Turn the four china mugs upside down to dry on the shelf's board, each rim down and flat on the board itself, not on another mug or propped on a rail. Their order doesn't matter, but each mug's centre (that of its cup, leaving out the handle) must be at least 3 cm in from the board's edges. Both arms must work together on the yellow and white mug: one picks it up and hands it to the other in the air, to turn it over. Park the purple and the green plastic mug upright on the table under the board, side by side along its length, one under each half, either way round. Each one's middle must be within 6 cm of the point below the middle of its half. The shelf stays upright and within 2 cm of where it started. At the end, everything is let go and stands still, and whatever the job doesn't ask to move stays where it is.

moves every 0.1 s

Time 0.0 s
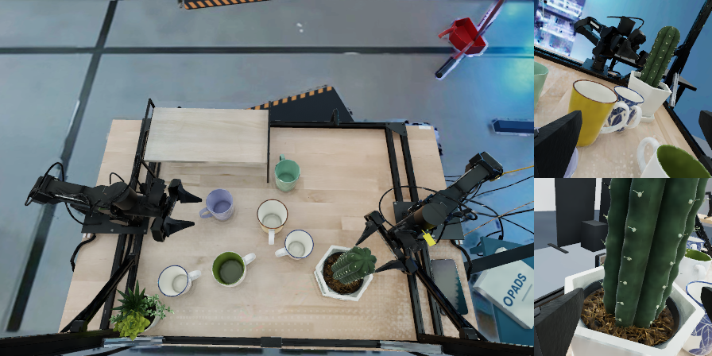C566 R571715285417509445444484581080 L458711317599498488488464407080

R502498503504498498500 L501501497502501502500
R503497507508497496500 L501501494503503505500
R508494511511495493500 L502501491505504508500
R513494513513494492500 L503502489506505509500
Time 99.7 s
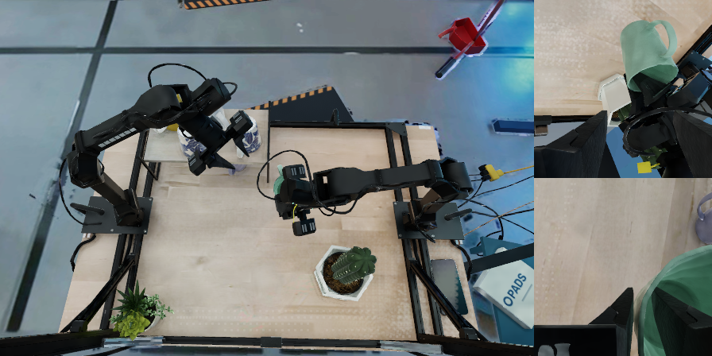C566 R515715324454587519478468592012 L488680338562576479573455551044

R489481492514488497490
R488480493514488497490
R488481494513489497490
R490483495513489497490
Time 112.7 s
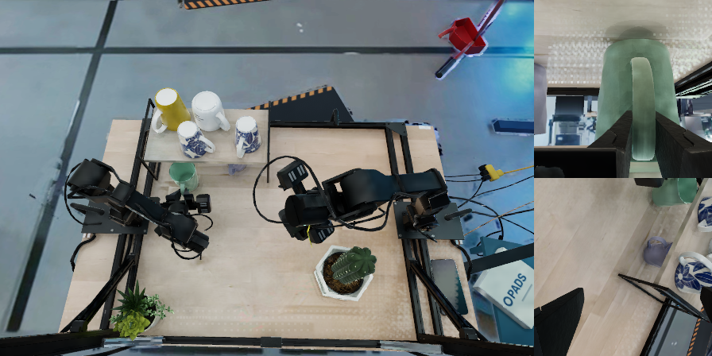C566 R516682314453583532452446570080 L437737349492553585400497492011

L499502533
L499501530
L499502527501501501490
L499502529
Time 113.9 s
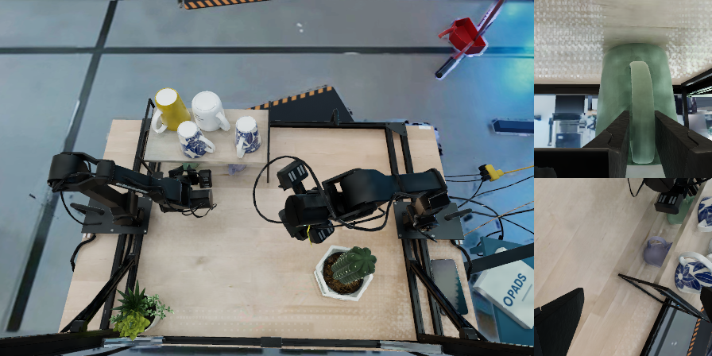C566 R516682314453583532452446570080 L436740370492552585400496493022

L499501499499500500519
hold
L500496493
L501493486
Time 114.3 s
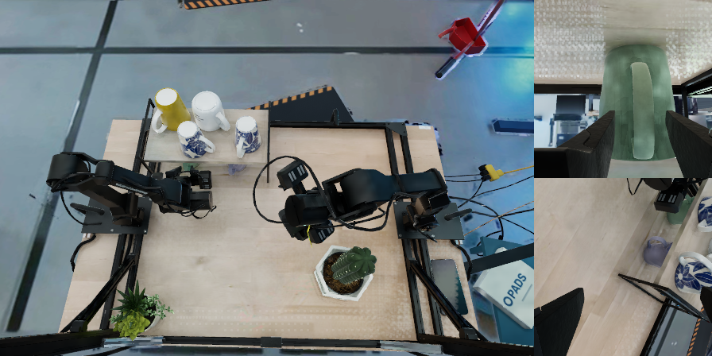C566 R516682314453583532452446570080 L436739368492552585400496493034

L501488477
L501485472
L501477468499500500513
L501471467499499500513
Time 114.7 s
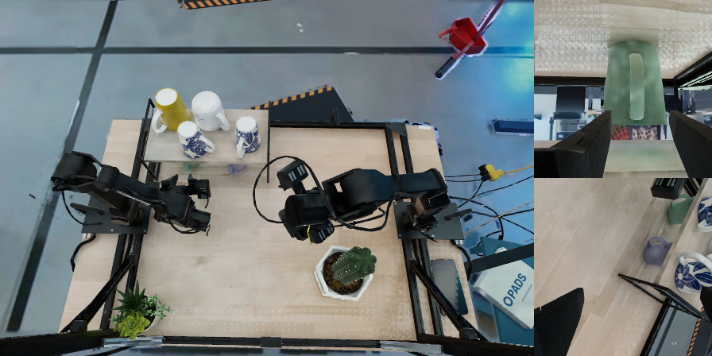C566 R516682314453583532452446570080 L437731357492552585400497493042

L500462480500499500540
L498456494501500500534
L498472501500500501522
L500491501500500500505
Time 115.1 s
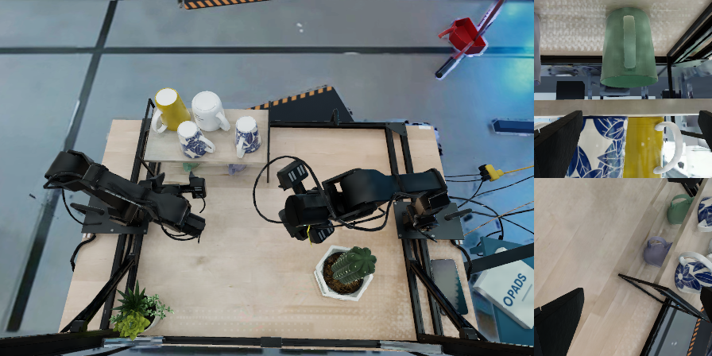C566 R516682314453583532452446570080 L436719354492552585400496493079

hold
hold
hold
hold
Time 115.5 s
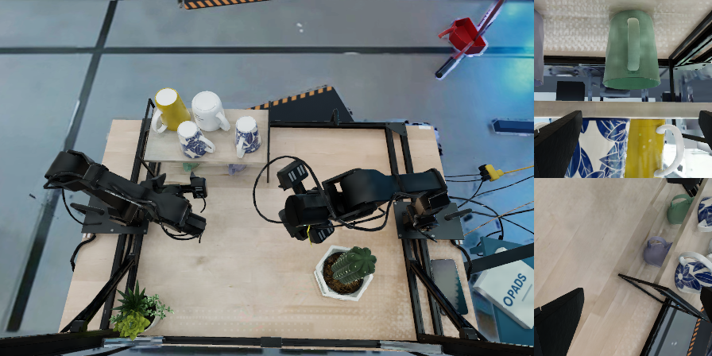C566 R516682314453583532452446570080 L437719354492552585400497492079

hold
hold
hold
hold
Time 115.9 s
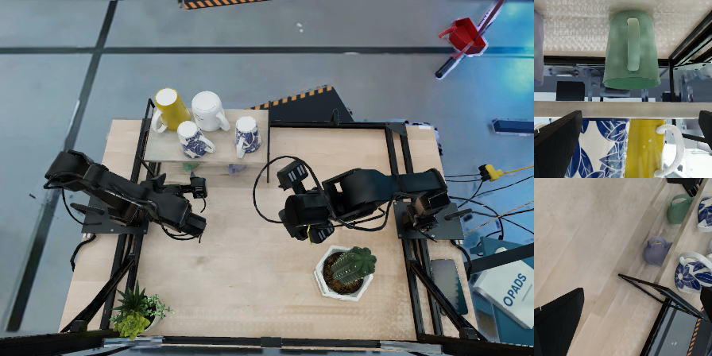C566 R516682314453583532452446570080 L437719354492552585400497492079

hold
hold
hold
hold
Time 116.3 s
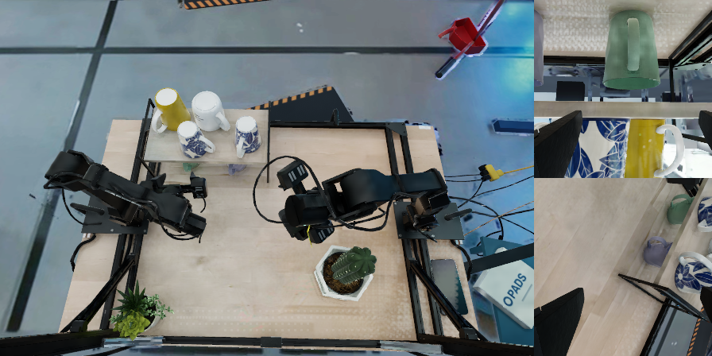C566 R516682314453583532452446570080 L437719354492552585400497492079

hold
hold
hold
hold
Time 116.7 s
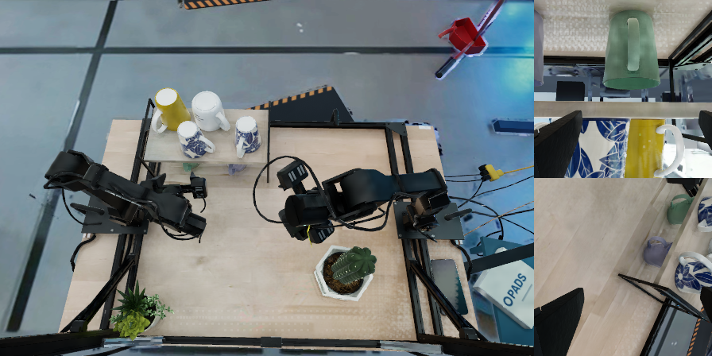C566 R516682314453583532452446570080 L437719354492552585400497492079

done
